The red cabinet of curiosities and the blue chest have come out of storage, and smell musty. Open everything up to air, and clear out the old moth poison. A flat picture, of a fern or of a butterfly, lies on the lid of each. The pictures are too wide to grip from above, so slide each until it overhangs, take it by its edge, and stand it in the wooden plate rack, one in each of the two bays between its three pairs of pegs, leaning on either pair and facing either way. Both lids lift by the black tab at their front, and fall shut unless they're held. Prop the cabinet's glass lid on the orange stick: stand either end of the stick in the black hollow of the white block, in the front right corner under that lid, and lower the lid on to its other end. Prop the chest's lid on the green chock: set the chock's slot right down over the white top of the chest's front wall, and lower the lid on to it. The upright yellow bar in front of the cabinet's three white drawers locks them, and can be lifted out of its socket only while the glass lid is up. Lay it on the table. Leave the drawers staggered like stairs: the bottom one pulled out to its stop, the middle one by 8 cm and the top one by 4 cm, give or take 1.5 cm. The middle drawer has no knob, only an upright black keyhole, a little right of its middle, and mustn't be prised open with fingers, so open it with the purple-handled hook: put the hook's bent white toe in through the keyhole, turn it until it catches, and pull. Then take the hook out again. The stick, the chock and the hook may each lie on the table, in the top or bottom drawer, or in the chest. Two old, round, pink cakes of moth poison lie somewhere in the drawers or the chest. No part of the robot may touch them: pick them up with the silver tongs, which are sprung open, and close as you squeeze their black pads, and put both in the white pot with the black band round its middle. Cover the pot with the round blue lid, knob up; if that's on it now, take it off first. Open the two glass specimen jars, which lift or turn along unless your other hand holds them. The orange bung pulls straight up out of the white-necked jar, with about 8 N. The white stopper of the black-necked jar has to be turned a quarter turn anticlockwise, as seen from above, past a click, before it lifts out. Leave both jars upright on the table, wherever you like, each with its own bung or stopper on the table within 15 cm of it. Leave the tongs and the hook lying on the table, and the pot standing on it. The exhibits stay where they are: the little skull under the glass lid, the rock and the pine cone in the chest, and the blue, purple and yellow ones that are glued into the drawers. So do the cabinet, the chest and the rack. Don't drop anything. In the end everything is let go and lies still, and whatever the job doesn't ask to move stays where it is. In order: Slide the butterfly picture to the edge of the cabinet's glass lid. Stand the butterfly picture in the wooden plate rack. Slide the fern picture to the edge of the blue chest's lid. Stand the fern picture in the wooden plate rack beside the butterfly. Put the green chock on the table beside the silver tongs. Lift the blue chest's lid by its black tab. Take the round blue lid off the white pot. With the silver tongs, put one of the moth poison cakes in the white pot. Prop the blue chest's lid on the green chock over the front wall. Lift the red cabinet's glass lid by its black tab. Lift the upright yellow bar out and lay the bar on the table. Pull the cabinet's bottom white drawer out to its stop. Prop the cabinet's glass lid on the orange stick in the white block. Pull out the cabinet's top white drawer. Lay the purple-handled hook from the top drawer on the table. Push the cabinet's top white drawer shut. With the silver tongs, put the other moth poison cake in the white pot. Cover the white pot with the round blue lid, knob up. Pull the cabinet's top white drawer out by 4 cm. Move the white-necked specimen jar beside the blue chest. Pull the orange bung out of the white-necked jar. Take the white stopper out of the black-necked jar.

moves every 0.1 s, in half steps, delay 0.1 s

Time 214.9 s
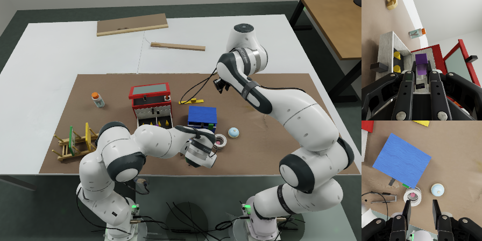C559 R556698408498600503591501542035e606649298 L470752381418509557511405530018e451660312

L507514555
L510506536
L515500522
L518496516
